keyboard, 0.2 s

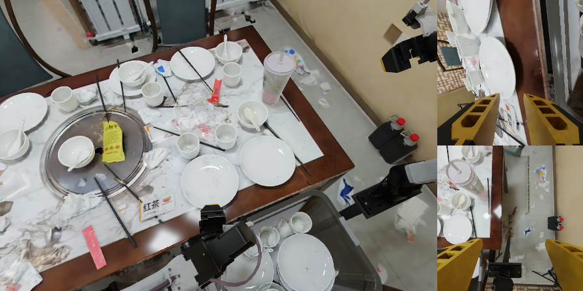R 473 473 505, -20 87 45, 92 1 40, 94. L -16 727 157, -2 72 69, 7 69 -72, 35. Camera 1100, 0 88 47, 100 0 0

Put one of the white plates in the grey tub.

L> f5 w1 x1
